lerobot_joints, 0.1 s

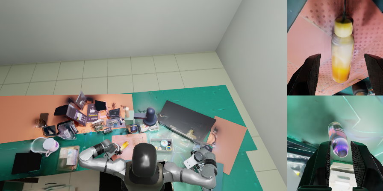R joints -58 -124 88 -7 3 -52 50, 88 -305 105, -15 16 -98, 84 54 -4, 21. L joints -87 104 -97 -46 81 -53 -13, 148 193 57, 15 -13 -98, 66 75 -1, 50. Camera -91 17 1199, 53 2 -85, 7 -100 2
{"right_j1.pos": -57.5, "right_j2.pos": -124.1, "right_j3.pos": 88.0, "right_j4.pos": -7.0, "right_j5.pos": 3.1, "right_j6.pos": -51.9, "right_j7.pos": 50.2, "right_grip.pos": 25, "left_j1.pos": -86.9, "left_j2.pos": 103.7, "left_j3.pos": -96.8, "left_j4.pos": -46.3, "left_j5.pos": 81.4, "left_j6.pos": -52.9, "left_j7.pos": -13.4, "left_grip.pos": 61}

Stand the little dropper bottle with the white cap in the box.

{"right_j1.pos": -60.4, "right_j2.pos": -121.2, "right_j3.pos": 77.3, "right_j4.pos": -19.2, "right_j5.pos": 12.6, "right_j6.pos": -37.9, "right_j7.pos": 62.8, "right_grip.pos": 11, "left_j1.pos": -86.9, "left_j2.pos": 103.7, "left_j3.pos": -96.8, "left_j4.pos": -46.3, "left_j5.pos": 81.4, "left_j6.pos": -52.9, "left_j7.pos": -13.4, "left_grip.pos": 61}
